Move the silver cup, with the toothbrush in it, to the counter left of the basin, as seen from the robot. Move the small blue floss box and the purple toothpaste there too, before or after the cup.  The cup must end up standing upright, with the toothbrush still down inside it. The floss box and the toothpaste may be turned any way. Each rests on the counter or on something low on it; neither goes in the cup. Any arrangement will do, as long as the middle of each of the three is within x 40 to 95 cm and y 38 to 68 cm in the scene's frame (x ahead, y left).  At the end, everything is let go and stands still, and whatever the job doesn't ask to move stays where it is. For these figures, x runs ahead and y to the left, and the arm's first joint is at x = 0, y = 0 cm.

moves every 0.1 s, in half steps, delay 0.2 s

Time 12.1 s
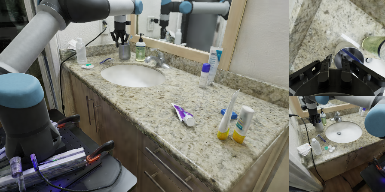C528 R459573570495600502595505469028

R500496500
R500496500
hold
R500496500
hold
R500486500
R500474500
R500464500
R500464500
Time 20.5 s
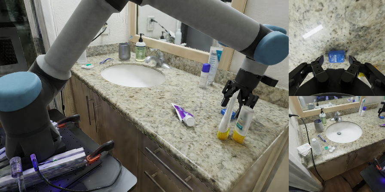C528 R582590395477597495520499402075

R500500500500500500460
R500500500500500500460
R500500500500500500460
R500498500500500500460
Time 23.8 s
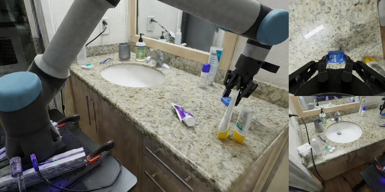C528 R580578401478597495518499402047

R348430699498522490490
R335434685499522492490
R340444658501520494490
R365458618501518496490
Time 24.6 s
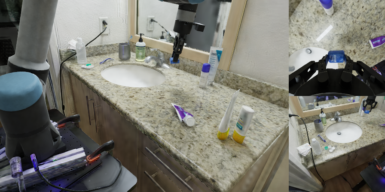C528 R535558455486599499495498400047

R498504500
R498504500
R498504500
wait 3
R496504509
R485506531500502500490
R469512565500506500490
R453516598502510498490
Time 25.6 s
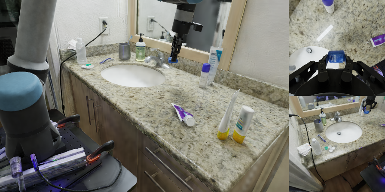C528 R533558457486599499494498400047

R432522626502514498490
R412526649504516497490
R388530665504518499490
R366532675504520501490
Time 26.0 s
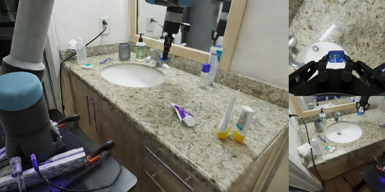C528 R522561478487599501486499401047

R344534677505522503490
R322534673503522504490
R307536664503522506490
R296534650503520506490
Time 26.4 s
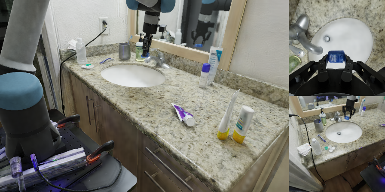C528 R498566505486599505475501403047

R293534632503520508490
R295532611501518508490
R305530591501518508490
R322528572499514508490
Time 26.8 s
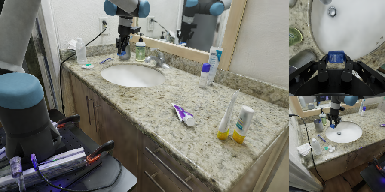C528 R457573534483598509461502408047

R351524554499512506490
R387518537499508506490
R431512521501506504490
R469506510
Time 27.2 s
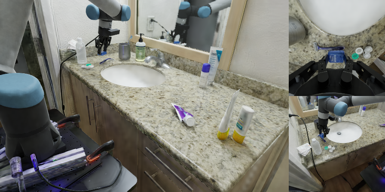C528 R428577545480597511454500411047

R492506503
R500506502
R500504502
R500504500
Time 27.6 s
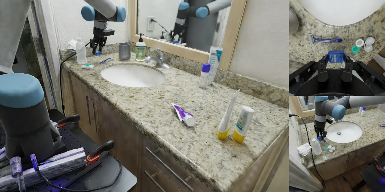C528 R424577546479597511453500412047

R500504500
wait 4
R493508507
R486516515
R485518517
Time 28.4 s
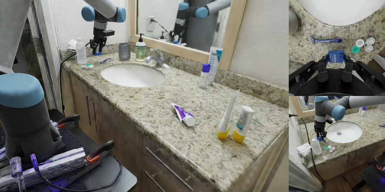C528 R424578546479597511453500412047

R486518515
R488520514
R488520512
R492524510
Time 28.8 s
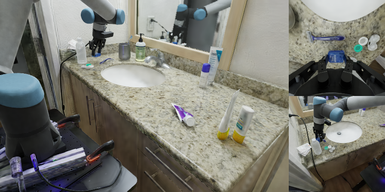C528 R421581549479597511453500412047

R493526507
R495526507
R496528503
R498530500
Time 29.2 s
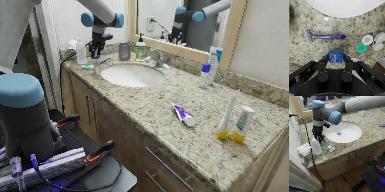C528 R420585550479597511453500412047

R500526498
R500518498
R500510498498500500518
R500506498498500500518
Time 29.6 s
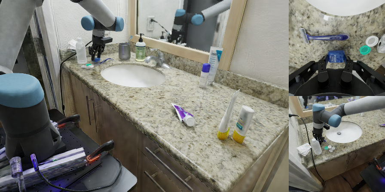C528 R420589551479597511453500412047

R500504498500500500518
R500502498500500498514
hold
hold
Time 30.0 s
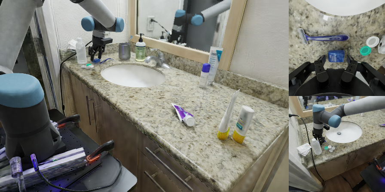C528 R420591550479597511453500412065

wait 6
R502486500
R502474500
R500466502
R501468494502500500508
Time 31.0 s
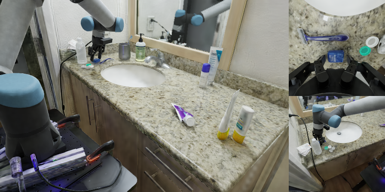C528 R420589550479597510453499412065

R501470486502500500508
R500474480502500500508
R500476478
R502476475
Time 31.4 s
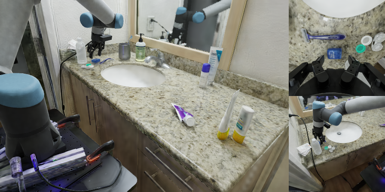C528 R420584548479597511453500412073

R501476473
R502476475
R501478473
R501478473
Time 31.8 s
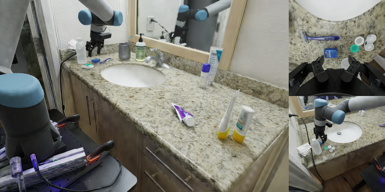C528 R419581544479597511453500412073

R501478473
R501478473
R501478473
R501486482
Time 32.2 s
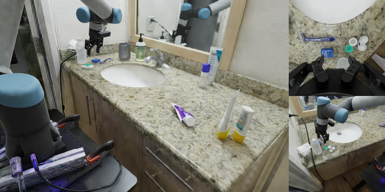C528 R419578539479597511453500412073

R501492492
hold
hold
hold
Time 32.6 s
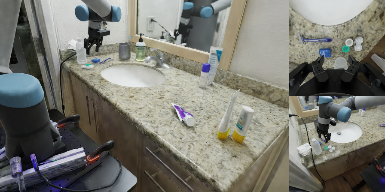C528 R419576537479597511453500412073

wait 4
R521500494500502498500
R578504480499508494500
R656508453495516487500
R734510414492526479500
R787510370489532472500
R699506400492522481500
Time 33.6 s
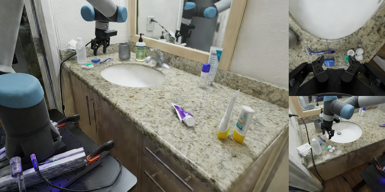C528 R437577531485598510447501415073

R709506368490526479500
R738506314483532477500
R709504333486528478500
R692500304482528479500
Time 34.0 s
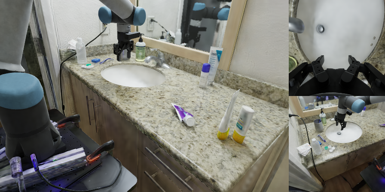C528 R479578509500600505434504425073

R689498256476534480500
R663498283479530484500
R629496275477530486500
R610494246473532487500
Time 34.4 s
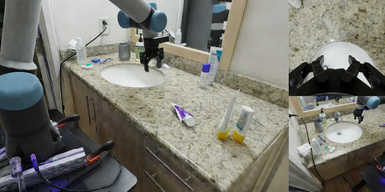C528 R517579468513599490420505440073

R592494273477530488500
R559490292478526492500
R539490291479526494500
R536488241471532495500
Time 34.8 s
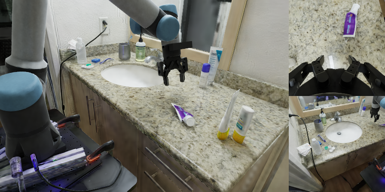C528 R535578429517595474411503454073

R513488306477524498500
R503492382486516499500
R499496449494506499500
R500500488
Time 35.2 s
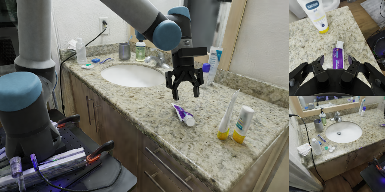C528 R539576389513589457405499470073

hold
hold
hold
R502512500
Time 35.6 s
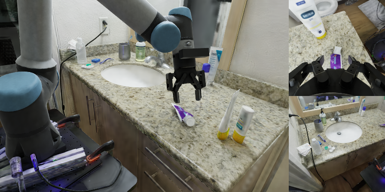C528 R539576387513589456404499471073

R502524500500502500500
R500528500
R500530500
R498532500
R500538500500502500500
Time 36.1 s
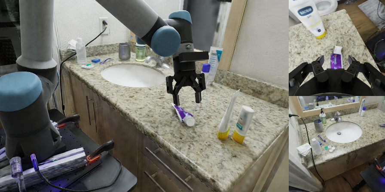C528 R539579387513589456404500471073

R498538500
R500538500
R498536500
R500534500
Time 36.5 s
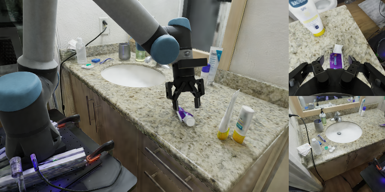C528 R539585387513589456404500472073

R498530500
R498518500
R498510500
R500504500
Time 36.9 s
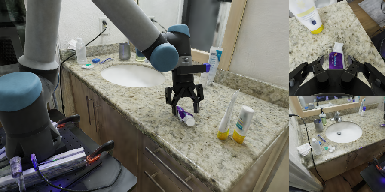C528 R539589387513589456404500472073

R500504500
R500504500
R500504500
R500502500500502502460
R500502500500502500460
R500502500500502500460
